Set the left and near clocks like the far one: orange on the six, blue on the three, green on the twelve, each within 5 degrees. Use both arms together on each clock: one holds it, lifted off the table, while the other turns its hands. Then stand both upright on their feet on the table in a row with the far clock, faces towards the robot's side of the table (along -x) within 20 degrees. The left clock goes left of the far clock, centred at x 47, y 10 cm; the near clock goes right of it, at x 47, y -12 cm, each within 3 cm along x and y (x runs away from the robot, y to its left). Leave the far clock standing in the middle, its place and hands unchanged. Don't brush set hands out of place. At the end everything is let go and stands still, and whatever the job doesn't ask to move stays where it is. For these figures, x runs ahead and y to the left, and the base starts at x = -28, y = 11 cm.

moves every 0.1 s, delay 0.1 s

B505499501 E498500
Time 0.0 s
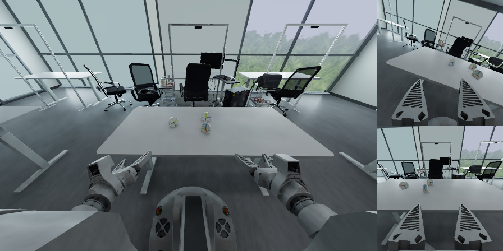C536 R574608337500538593600501500119e552564176 L442609336497539592594469516119e461563174 E500536

B509497501
B514496500
B518495500
B520494500
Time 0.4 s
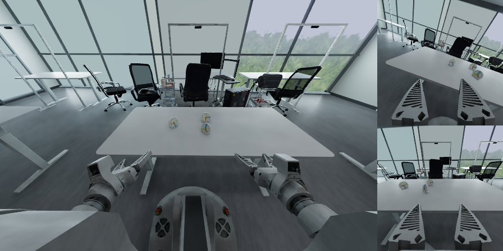C535 R575604335501538593600501499119e551560174 L442605335498539592594469515119e460559174 E500536

B521493500
B521493500
B521493500
B521493500
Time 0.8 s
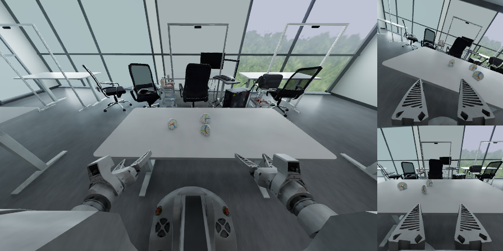C537 R574606335499538593600501500119e553562174 L442607334497539592594469516119e462561172 E500536

B521493500
B522493500
B522493500
B522493500
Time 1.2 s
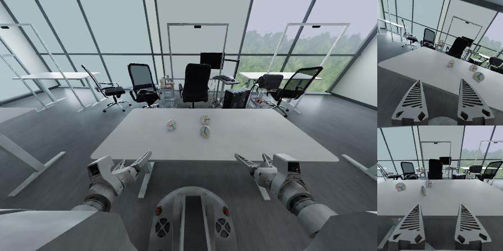C537 R573606334500538593600501499119e550562173 L440607333498539592594469516119e459561171 E500536

B521493500
B521493500
B521493500
B521493500
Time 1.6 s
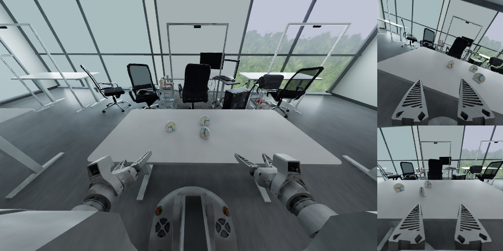C535 R577602334500538593600501500119e555558173 L445603334497539592594469516119e464557172 E500536

B521493500
B521492500
B521492500
B521493500
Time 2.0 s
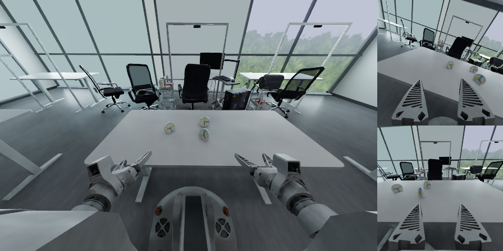C537 R574609336500538593600501499119e551565175 L442610335498539592594469516119e460564173 E500536

B521493500
B521493500
B521493500
B521493500
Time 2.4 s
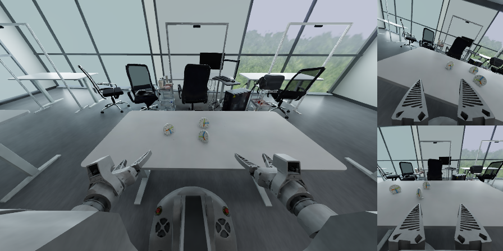C536 R571604338501538593600501498119e547560177 L438605338498539592594469515119e456559176 E500536

B521493500
B522493500
B522493500
B522493500
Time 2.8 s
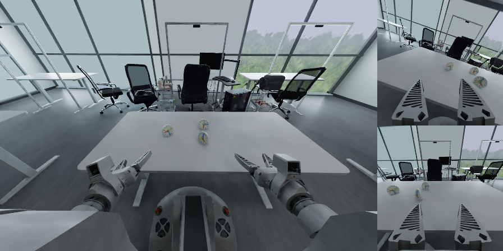C536 R572605333500538593600501500119e550562172 L440606333497539592594469516119e459560171 E500536

B521493500
B521493500
B521493500
B521493500
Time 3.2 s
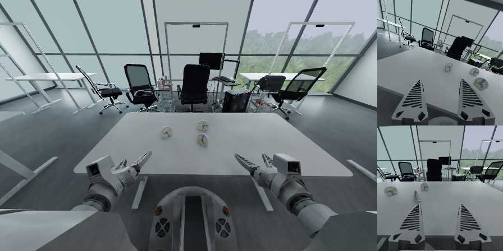C536 R575602332502538593600501498119e549558172 L442603334499539592594469514119e458557172 E500536

B521493500
B521492500
B521492500
B521492500
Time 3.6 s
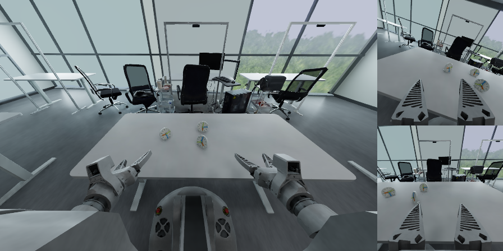C536 R571605334500538593600501499119e548561174 L439606334498539592594469515119e457560172 E500536

B521493500
B521493500
B521493500
B521493500
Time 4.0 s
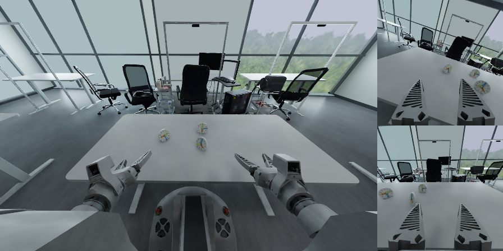C536 R569606333500538593600501499119e546562172 L437607333498539592594469516119e455561171 E500536

B522493500
B522493500
B522493500
B521493500
